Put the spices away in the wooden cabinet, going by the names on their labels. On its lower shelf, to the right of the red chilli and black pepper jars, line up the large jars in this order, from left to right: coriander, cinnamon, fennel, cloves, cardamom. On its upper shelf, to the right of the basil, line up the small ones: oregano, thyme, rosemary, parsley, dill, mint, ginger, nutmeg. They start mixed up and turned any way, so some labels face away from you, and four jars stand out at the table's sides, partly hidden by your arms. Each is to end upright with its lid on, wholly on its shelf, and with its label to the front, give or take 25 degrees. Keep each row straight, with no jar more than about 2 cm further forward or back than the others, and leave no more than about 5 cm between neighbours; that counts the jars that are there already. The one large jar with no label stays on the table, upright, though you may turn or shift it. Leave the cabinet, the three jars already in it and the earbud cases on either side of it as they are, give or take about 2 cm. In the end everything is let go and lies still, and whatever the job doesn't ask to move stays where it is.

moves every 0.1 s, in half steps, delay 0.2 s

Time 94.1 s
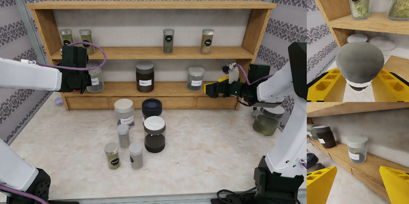C534 R564590417444521580582501557093 L422579409459535584591508542043

L615376486502546498490
L603376487508542495490
L591376488512536495490
L567400507515526492490
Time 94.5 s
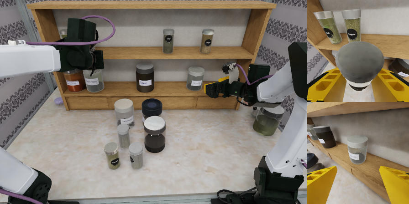C534 R564590417444521580582501557093 L442561409479535591598505520043

L549420527517518492490
L520470536510508495490
L502500540502502498490
L495488525506500497490
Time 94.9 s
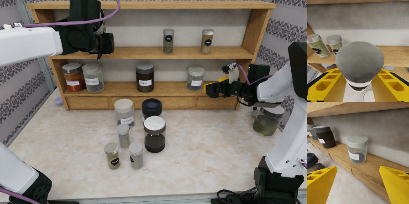C534 R564590417444521580582501557093 L455547412495531595600502505043

L491464513512498495490
L494444501517500492490
L496438498519500492490
L496438498519500492490
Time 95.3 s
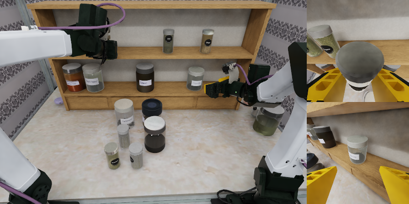C534 R564590417444521580582501557093 L456554416495537593600505504043

L496438498519500492490
L496440498517500492490
L496446496515500492490
L495458494512500495490
L495474492508500497490
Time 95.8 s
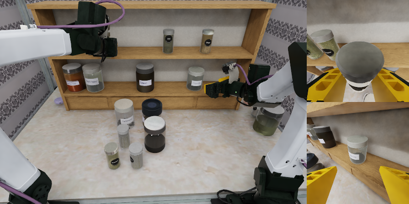C534 R564590417444521580582501557093 L456552417495535594600504504043

L497488494
hold
L500508500
L500510500
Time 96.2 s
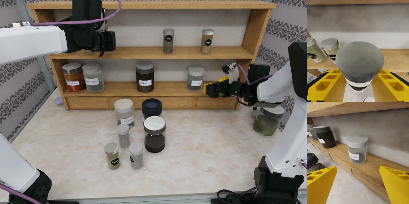C534 R564590417444521580582501557093 L456546416496529596600501504043

L500510500
L500510500
L500510500
L500510500
L500508500
L500510500
L500508500
R482514482485490496473 L499506532500502500490
R466528461471480489473 L497502563504502498490
R435524437464464480486 L497518581
R409508421465452474500 L505534586
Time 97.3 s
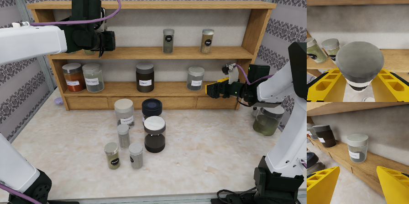C534 R564592416444525579582503557074 L455546417496529596600501504043

R388510411465442470500 L512550573498504500490
R383524406460438468500 L515550567496504500490
R387532399458436462500 L515534561
R390528393457436456500 L512526557500502500490
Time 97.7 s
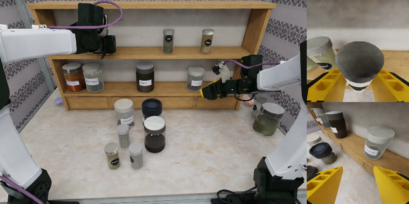C534 R555592409437541565572502569067 L453552427495531595600502505043

R388524391460432446500 L511530551
R386530389461430440500 L511532547494500503490
R388536389465430433500 L507520529496500500490
R394536389469430431500 L504508516498500500490
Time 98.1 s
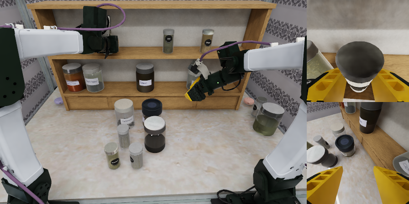C534 R532589396430564532542500591067 L454554435495529595600501505043

R392530397478430430500 L501508506
R393524405486430429500 L501508506
R383538418497432436500 L503508506
R378556427504434441500 L503508506
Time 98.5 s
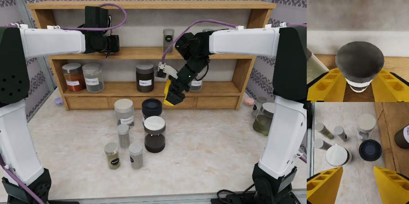C534 R512589385443582506509499600067 L455554437495529596600501505043

R393582437505446453500 L503508506498500500518
R408596445504456461500 L503508506498500500517
R443596452499470468500 L503506506498500500516
R459584456493478475500 L501510506
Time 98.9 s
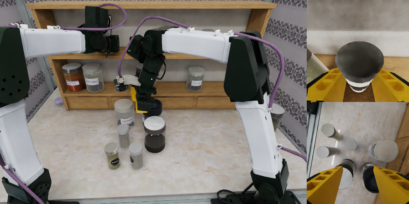C534 R483594374465593495469494595067 L455553437495529596600501505051

R484558467492488481500 L500516504
R497538476492492485500 L500520504494500501500
R504526481495494488500 L500520504494500503500
R504522481495496488500 L500520502494502501500
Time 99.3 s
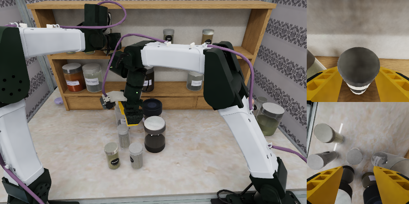C534 R476603370473596492460496592067 L455552437495527596600500505060

R504524479493496489500 L502522502494502501500
R504524479493496489500 L502520502494500501500
R504524481493496491500 L502518500494500503500
R504520485495496492500 L502514500
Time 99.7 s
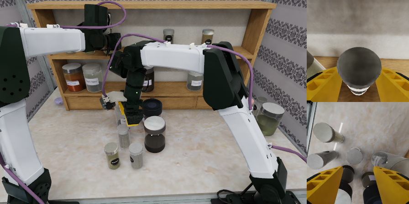C534 R476603370474596492459497591067 L455552437495528596600500505060

R503512492495498494500 L502508498
R504504496 L502506496
L502504498
hold
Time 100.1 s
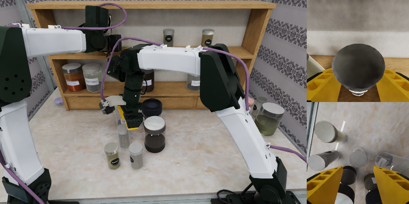C534 R477606368478597489458500591067 L455554438495529595600501505060

hold
R498496502
R498496502
hold
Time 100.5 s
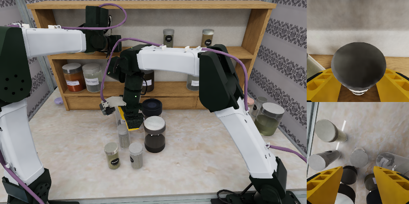C534 R477607367479597489458502591067 L455554438495530595600501505060

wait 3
R485514506505502506500 L500498500
R469526511507502509500 L500498500
R465540510507502509500 L496484482504500498500
R464552506505502510500 L492470467506498497500
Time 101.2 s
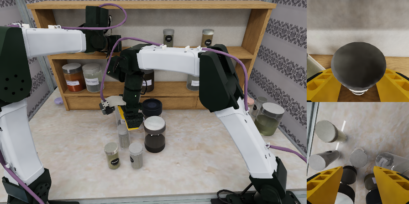C534 R476606368478597489458501591067 L455554438495530595600501505060

R472562499503502506500 L490468447
R476564499 L488466429504496498500
R489560493500504498500 L492460404502498498500
R501556486495504494500 L497460392500498498500
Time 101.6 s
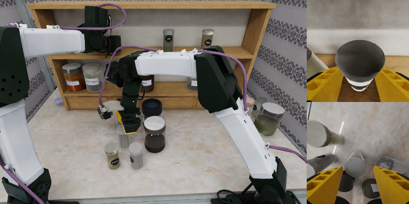C534 R474612368476597490457498590067 L454554435495530595600502505060

R503542488495504494500 L476488390492502497500
R501528492498504496500 L457514396485504496500
R498520496500504498460 L423552402477504496500
R498516496500506500460 L401576406471504495500
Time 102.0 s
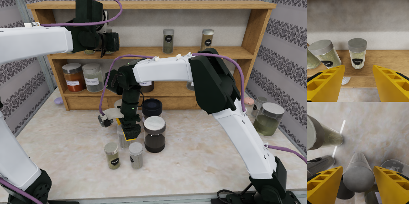C534 R474618366478597489456501590067 L455548421498530595600502502060

R498516496500506500460 L389584405469502495500
R498516496500506500460 L394580407471502495500
R498516496500504500460 L405572418475502497500
R498516496500504500460 L414570431478500498500
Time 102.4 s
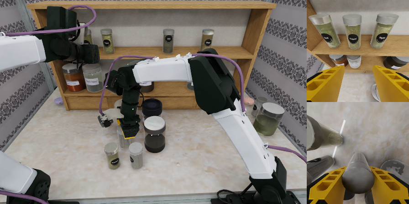C534 R474618366478597489456501590042 L436558407495543590600501505060

R507500491497504494490 L430560449484496498500
R516482484495502490490 L442548462488492499500
R520460484493502489490 L469528473494496499500
R522436484493502489490 L490512481
